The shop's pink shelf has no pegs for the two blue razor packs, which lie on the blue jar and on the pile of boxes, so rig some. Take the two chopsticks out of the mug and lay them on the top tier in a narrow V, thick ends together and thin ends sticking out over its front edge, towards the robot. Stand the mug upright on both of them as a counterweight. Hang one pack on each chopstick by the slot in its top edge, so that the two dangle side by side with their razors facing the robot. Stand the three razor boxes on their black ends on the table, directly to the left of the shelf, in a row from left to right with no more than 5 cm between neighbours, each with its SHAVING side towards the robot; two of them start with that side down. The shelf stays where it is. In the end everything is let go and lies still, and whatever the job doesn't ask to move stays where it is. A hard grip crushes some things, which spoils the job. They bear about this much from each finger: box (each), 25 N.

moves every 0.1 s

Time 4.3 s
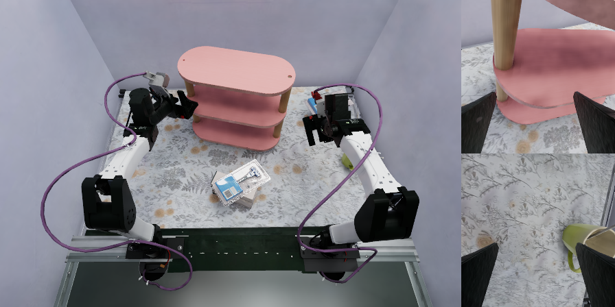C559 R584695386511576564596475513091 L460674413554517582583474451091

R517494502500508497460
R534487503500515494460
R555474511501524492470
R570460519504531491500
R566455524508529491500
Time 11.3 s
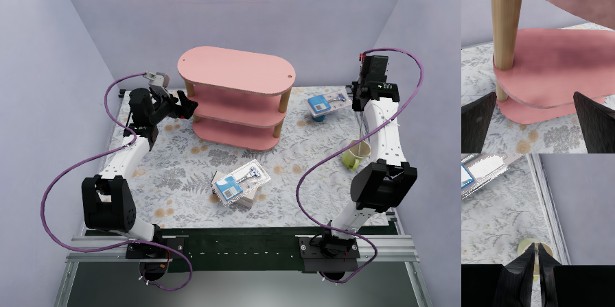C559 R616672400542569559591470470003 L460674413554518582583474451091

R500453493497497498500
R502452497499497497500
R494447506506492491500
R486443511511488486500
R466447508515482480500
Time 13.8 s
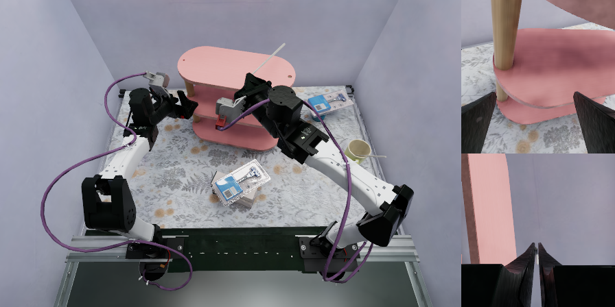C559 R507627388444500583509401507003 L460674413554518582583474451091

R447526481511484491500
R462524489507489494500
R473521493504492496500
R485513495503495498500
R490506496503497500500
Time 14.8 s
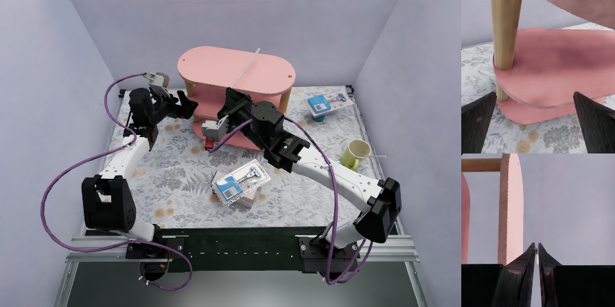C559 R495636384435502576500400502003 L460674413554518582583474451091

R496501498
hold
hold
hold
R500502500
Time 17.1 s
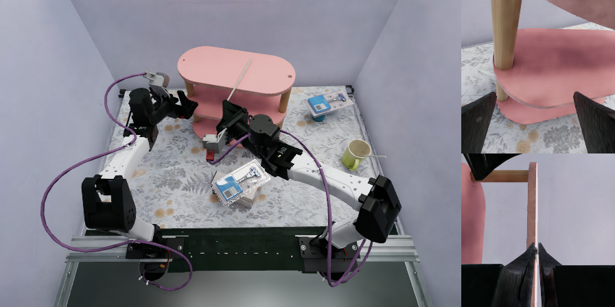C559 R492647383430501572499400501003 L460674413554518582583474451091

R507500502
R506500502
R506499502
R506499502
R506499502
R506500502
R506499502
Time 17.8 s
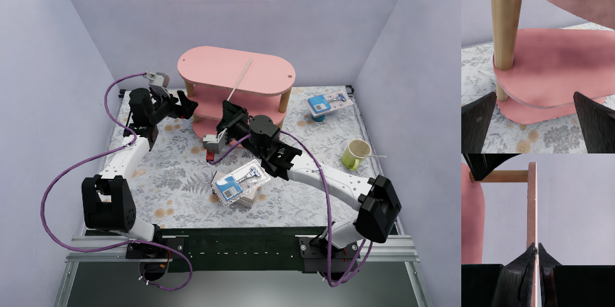C559 R492647383430501572500400501003 L460674413554518582583474451091

R506500502
R506500502
R505500502
R504500501
R502500501
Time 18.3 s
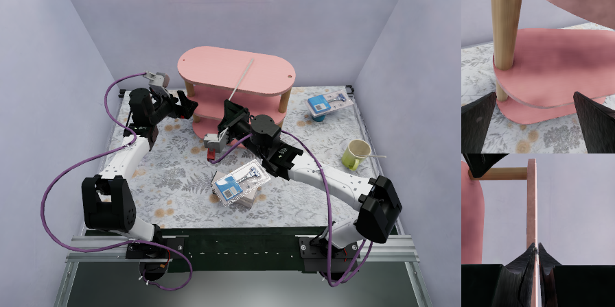C559 R493647384431500572501400501003 L460674413554518582583474451091

hold
hold
R501500500499500499540
R501500500499500499540
R501498500500500500539
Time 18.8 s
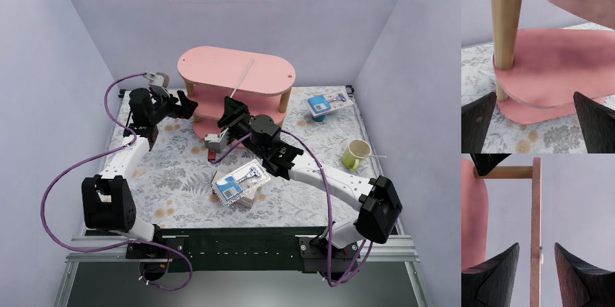C559 R493649384431503573499400503043 L460674413554518582583474451091

R500494499501500501510
R499492499502499502506
R499492499
R499492499
R499492499
R499492499
R499493499
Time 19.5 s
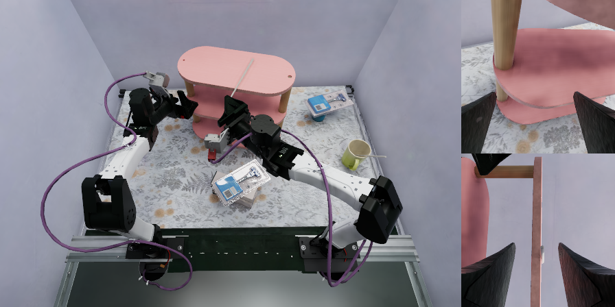C559 R493649384431503573499400503050 L460674413554518582583474451091

R499493499
R499494499
R500496499
R500497500
R499498500
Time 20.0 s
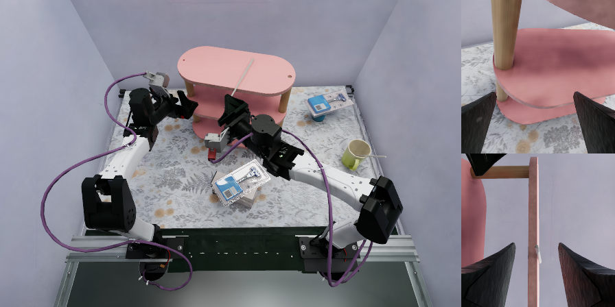C559 R493648384431501573500400502050 L460674413554518582583474451091

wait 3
R505500495
R510501491500501499500
R519499484500502500500
R526503478499502501500
R535511479496506506500
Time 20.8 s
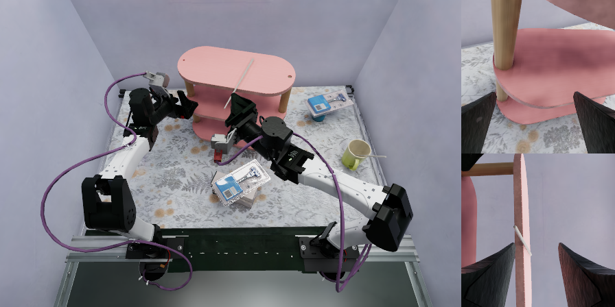C559 R499642379431496573505400499050 L460674413554518582583474451091

R543515483494510511500
R558524489492517520500
R569530493490521527500
R577537496488524530500
R579538498488524531500
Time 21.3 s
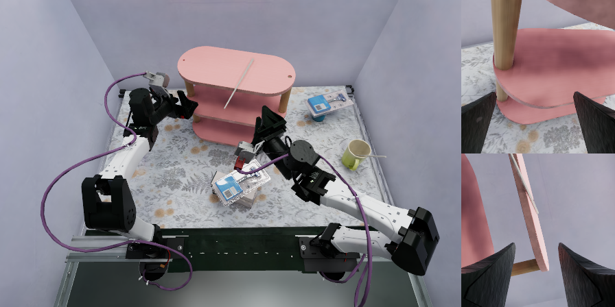C559 R521647372447485583529404502050 L460674413554518582583474451091

R580539499488525531500
R578542498488524530500
R575543497488523530500
R573543497488523529500
R570542496490522530500
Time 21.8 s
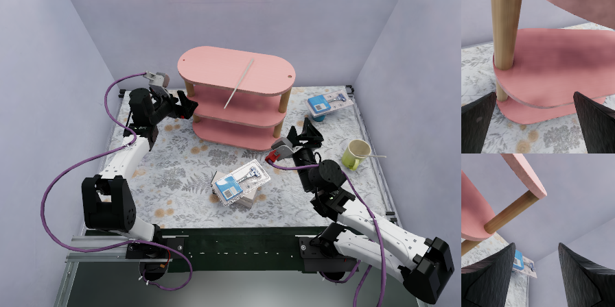C559 R551654369479477595562422495050 L460674413554518582583474451091

R567543496492521530500
R562545496493521530500
R559544497495520530500
R555540496498520530500
R554538495501520530500
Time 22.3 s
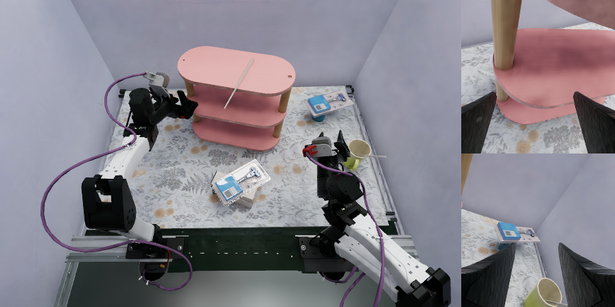C559 R576660365513473595584451475050 L460674413554518582583474451091

R550538494503520530500
R548536493506520531500
R545533491509520532500
R544532490512520532500
R540531488515521531500
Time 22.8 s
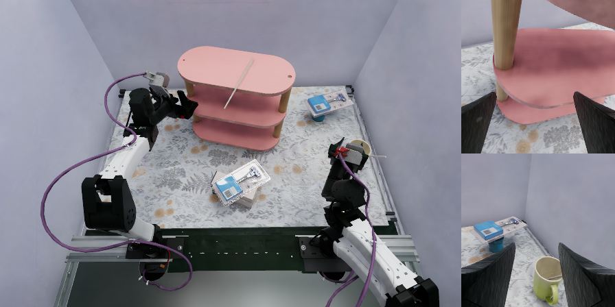C559 R595666360546470584585489449050 L460674413554518582583474451091

R537532488516521531500
R532537489515520530500
R531539488516520530500
R529543488514521529500
R527547490512521528500
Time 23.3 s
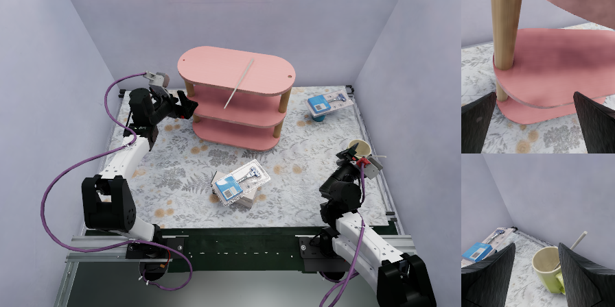C559 R606674357573475563568530433050 L460674413554518582583474451091

R526549491509520526500
R526550490507520524500
R523545490504518519500
R519542491500515515500
R513533494496510509500
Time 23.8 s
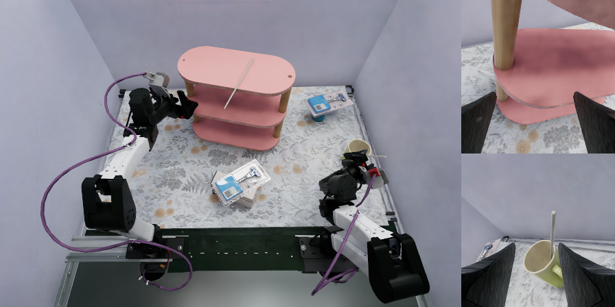C559 R615684354589487544543556429050 L460674413554518582583474451091

R509524496494507505500
R504520499492504502500
R502516500491503500500
R501515500491502500500
R501514500491502499500
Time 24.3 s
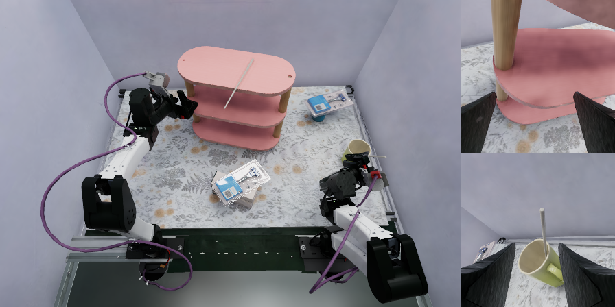C559 R616686354591490541538558428050 L460674413554518582583474451091

R501514500491502499500
R501514500491502499500
R501512500492501499500
R501510500493501499500
R500507500495500499500
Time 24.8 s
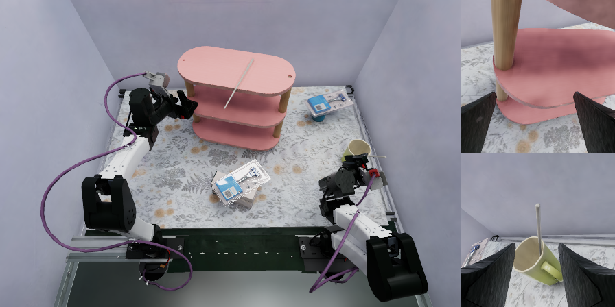C559 R616688353591492540538554425050 L460674413554518582583474451091

R500503500
hold
hold
hold
hold
R503501506500497500494
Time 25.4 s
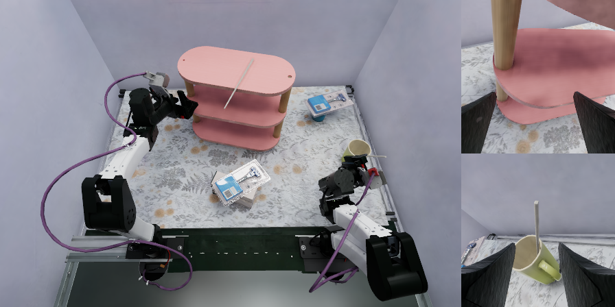C559 R616689354591493540538552423049 L460674413554518582583474451091

R505502513499494500494
R513500518499494500488
R517497522500493500488
R518494519501495500488
R517494516501496499494
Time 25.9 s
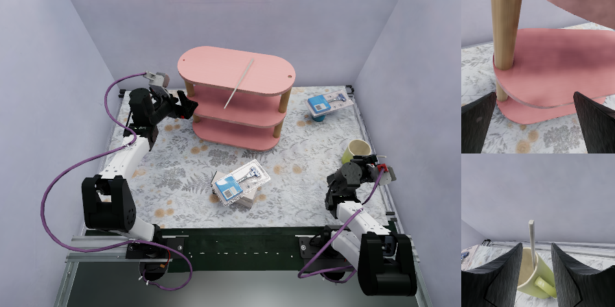C559 R625689356592493538536551422032 L460674413554518582583474451091

R510495512501497500500
R507495508502498500500
R502492506504498500500
R500493505503498500500
R499494505503498500500
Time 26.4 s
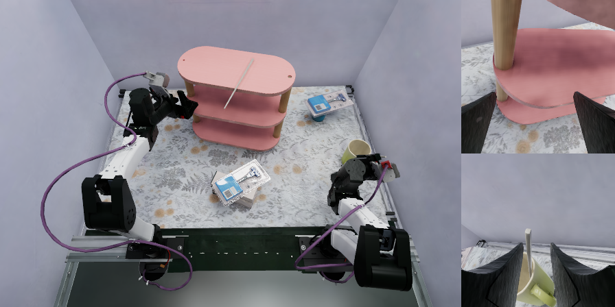C559 R628690357592494538536549420031 L460674413554518582583474451091

R498494505503497500500
R498494505503498500500
R498494505503498500500
R499494504503498500500
R499495503503498500500
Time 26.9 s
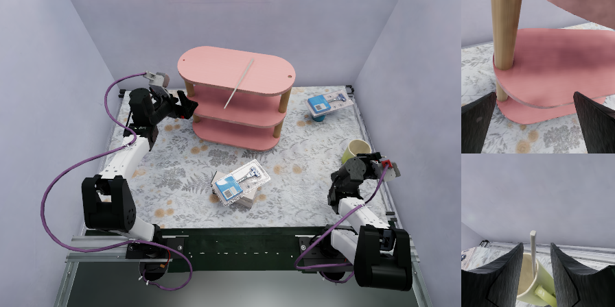C559 R627689358592494539537550422031 L460674413554518582583474451091

R499498502
R500498500
hold
R500498499
R500498499
hold
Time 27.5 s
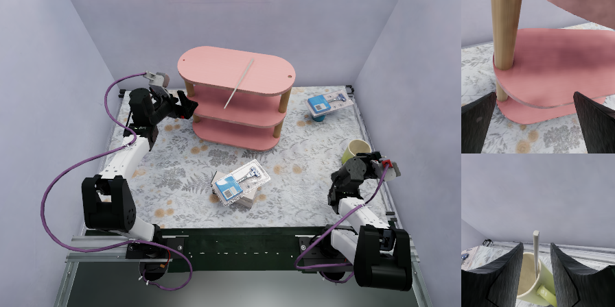C559 R627689359591493540538551423031 L460674413554518582583474451091

hold
hold
hold
hold
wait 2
R500502499499501500494
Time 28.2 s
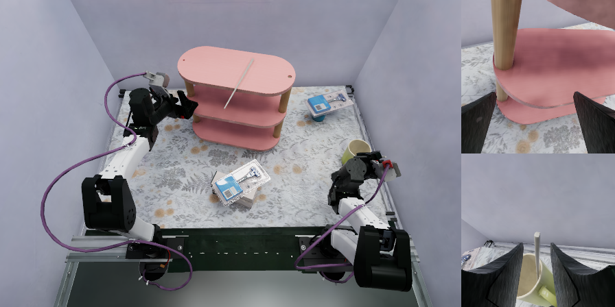C559 R627688359591493540538552423030 L460674413554518582583474451091

R500501499499501500494
R500501499499500500488
R500501500499500500488
R501501499499500500488
R500502500499500500491
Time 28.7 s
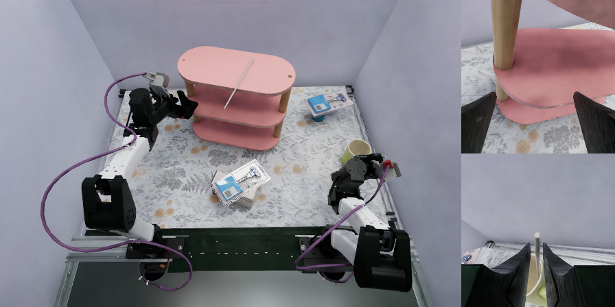C559 R627688358591493540538552423013 L460674413554518582583474451091

R500502500499500500493
R500502500499500500494
R500502500499500500495
R500502500499500500495
R500502500
R500502500499500500504
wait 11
R500501498493500500500
R499500496487500501500
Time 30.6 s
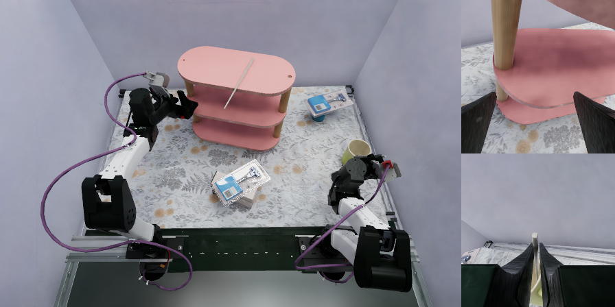C559 R627688358591493540538551423006 L460674413554518582583474451091

R499483495487500501500
R499468494488500501500
R500454494493500500500
R500447494496500500500
R500446494497500500500
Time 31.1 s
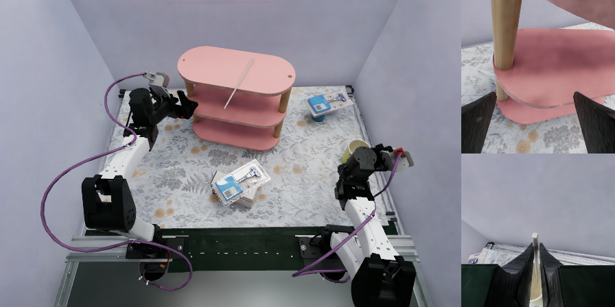C559 R627673357591496541538547420006 L460674413554518582583474451091

R500445494497500499500
R498443493497500499500
R497442491498501498500
R479448497495494495500
R462455504493488493500
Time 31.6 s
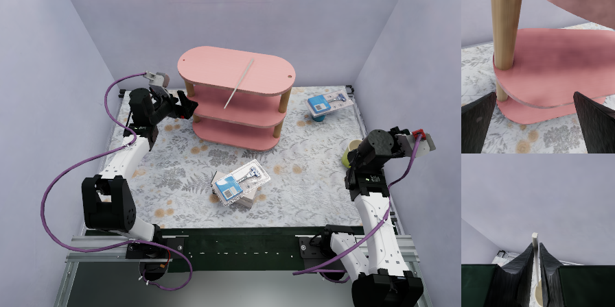C559 R624652357590494543541546421006 L460674413554518582583474451091

R441466513489480492500
R435469516488478491500
R432471517488477491500
R433472517488476491500
R431477519487475491500
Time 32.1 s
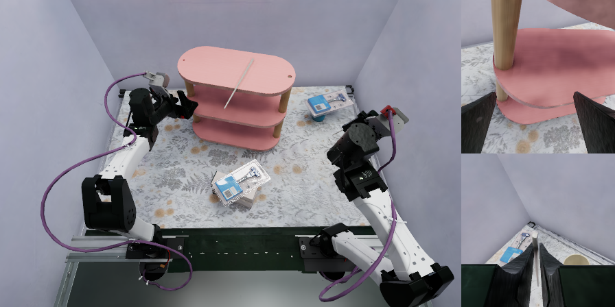C559 R596640367568494573570532437006 L460674413554518582583474451091

R429479520486474490500
R428479519487473490500
R427478518487472490500
R426479518487470491500
R425480517486469491500
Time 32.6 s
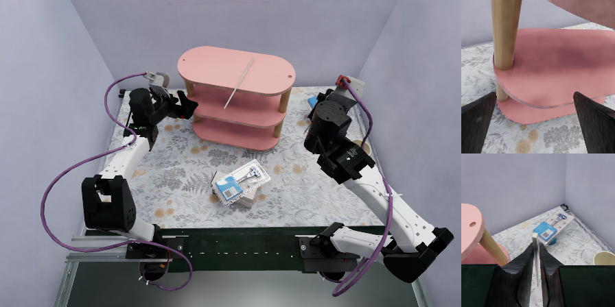C559 R566634377539502592591513461006 L460674413554518582583474451091

R426480514486469491500
R425480513486469491500
R426481512486469491500
R427481512486470491500
R438479510489475493500
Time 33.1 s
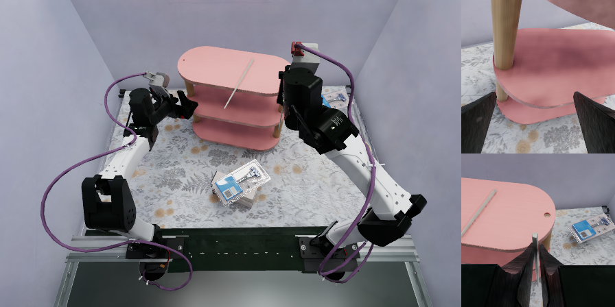C559 R537625387506516599600501494006 L460674413554518582583474451091

R448478508493479496500
R466478505498486499500
R478476503502492502500
R489480499503495503500
R495483496503497503500
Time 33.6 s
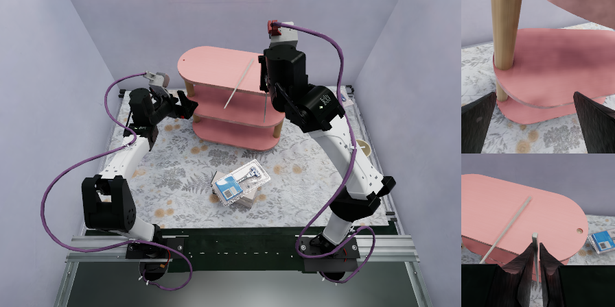C559 R525620391493520598600499507006 L460674413554518582583474451091

R498487494502498502500
R499488495503498502500
R498487496503498503500
R498489496503498503500
R499489496503499503500
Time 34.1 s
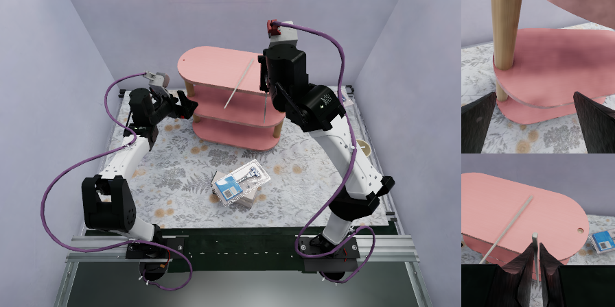C559 R525619391492520598600499508006 L460674413554518582583474451091

R500489496503499503500
R501489497503500502500
R502490498503500502500
R503490498503500502500
R503493498
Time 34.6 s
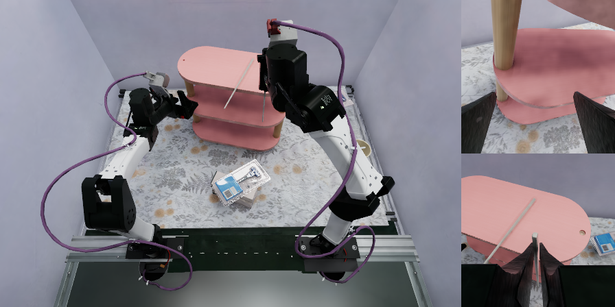C559 R524618390491518598600500509006 L460674413554518582583474451091

R503495498
R503497498
hold
R500504501
R499506502
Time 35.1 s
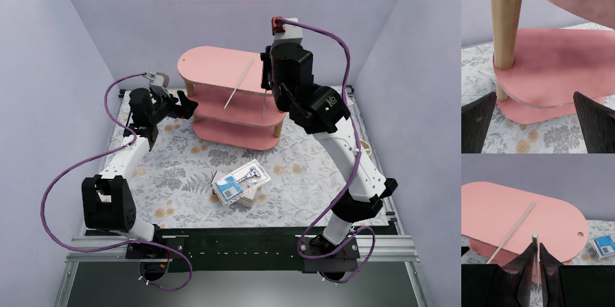C559 R525615389491516598600502509006 L460674413554518582583474451091

R499506502
R499506502
R499506502
R499505502
R499504501
R500503501
R500503501
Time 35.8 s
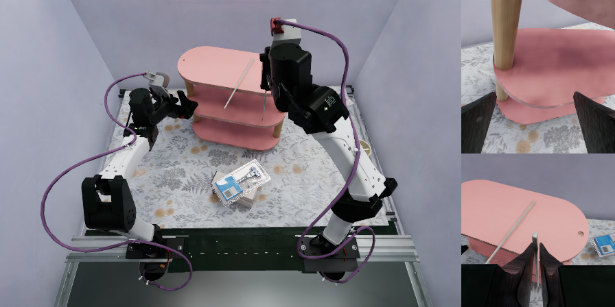C559 R525616390491517598600501509006 L460674413554518582583474451091

R500502501
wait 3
R497500508500499501506
R494500516501498501500
R492503527501497501500
R491506537501498501500
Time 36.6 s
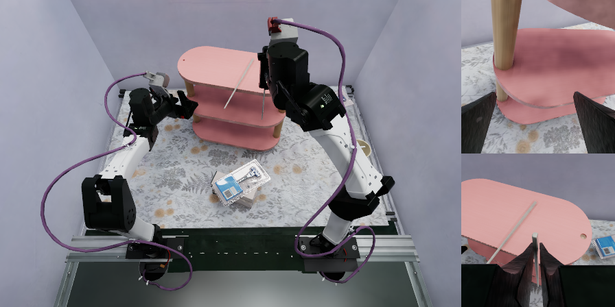C559 R524618393490518598599500510006 L460674413554518582583474451091

R491507542
R491507542502498502500
R492505540503498503500
R494505541504499503500
R495507541504500503500
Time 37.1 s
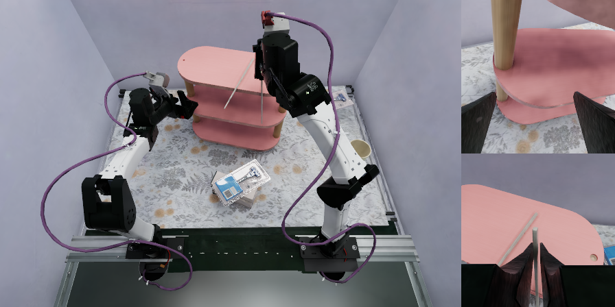C559 R522624407489519598599501511007 L460674413554518582583474451091

R495509541504500502500
R496510539504500502500
R497510538504500502500
R498511535505501502500
R499513533504501502500
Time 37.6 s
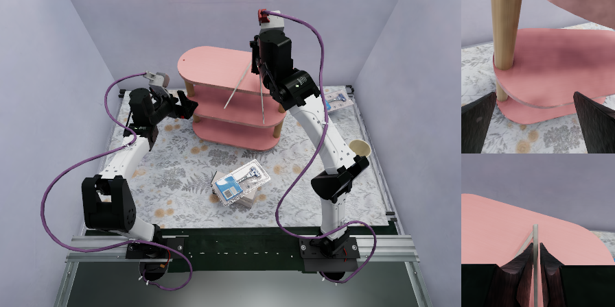C559 R521628418489517598599502510006 L460674413554518582583474451091

R499517528503501501500
R499520525
R499524521
R499524518
R500520513
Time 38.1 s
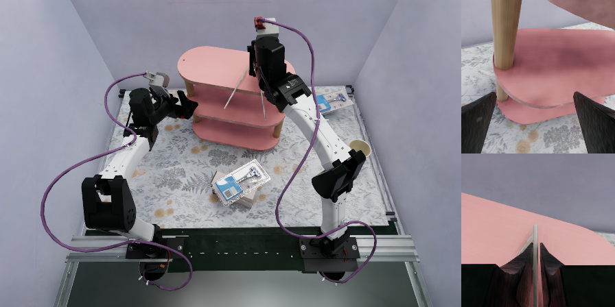C559 R520638425491517598600501509007 L460674413554518582583474451091

R502512508501500501500
R503503504
R505498501502500502500
R505496500
R506497499501500501500
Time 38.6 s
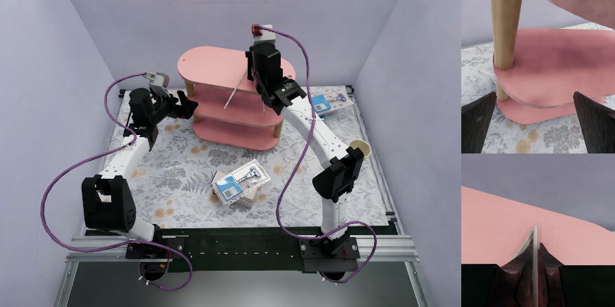C559 R519643426491518598600501509006 L460674413554518582583474451091

R506497499
R506497499
R506497499
R506497499
R506497499
R506497499
R505497499
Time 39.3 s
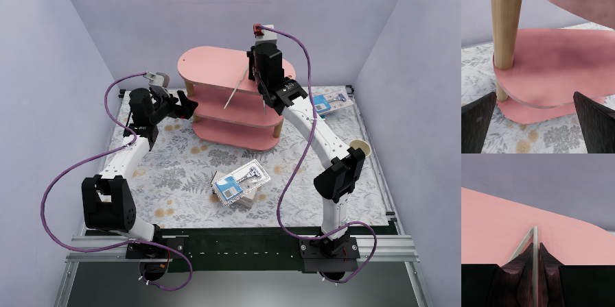C559 R521643427491518598600501509006 L460674413554518582583474451091

R502497498
R500497498
R499497497
R499497498
R499498498
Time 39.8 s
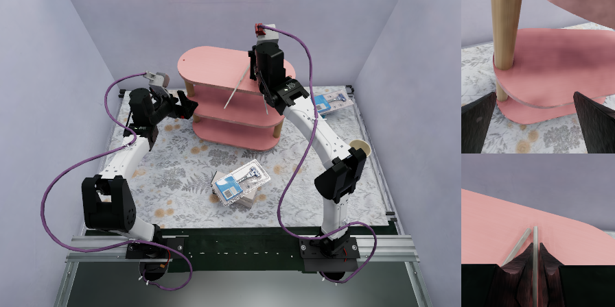C559 R521643426491518598600501509006 L460674413554518582583474451091

R499499499
hold
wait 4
R499499500500500500514
R499500500500500500507
hold
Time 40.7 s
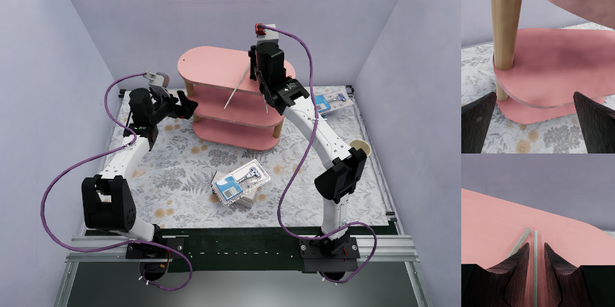C559 R521643426491518598600501509015 L460674413554518582583474451091

hold
hold
hold
hold
hold
